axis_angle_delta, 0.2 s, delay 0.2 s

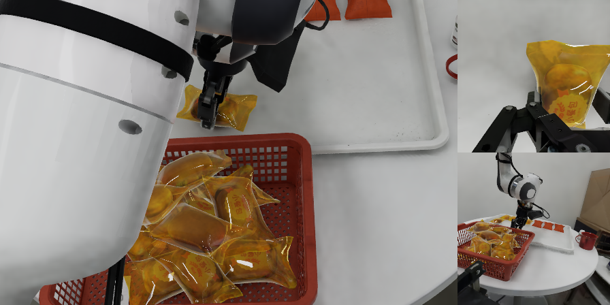R 650 64 23, 0 24 -97, -100 10 2, 61. Camera -97 -209 855, 61 21 -76, 19 -97 -12

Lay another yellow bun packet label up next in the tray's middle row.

position: 0.6 -0.1 -0.1; rotation: -0.19 -0.77 -0.61 1.7; gripper: 0.9
